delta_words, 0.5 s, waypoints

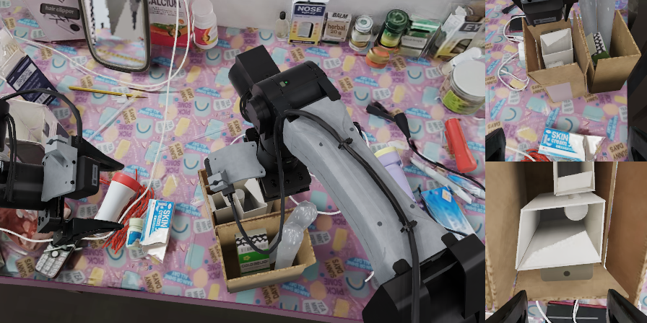R 46 673 261, -4 100 0, -29 -1 96, 56. L -177 604 211, 82 56 9, 9 3 -100, 84. Camera 811, 0 92 40, 100 0 0

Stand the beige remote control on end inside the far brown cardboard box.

R right 25 up 49 near 7 tipnear 2 tipleft 10 open 3 L right 0 open 1
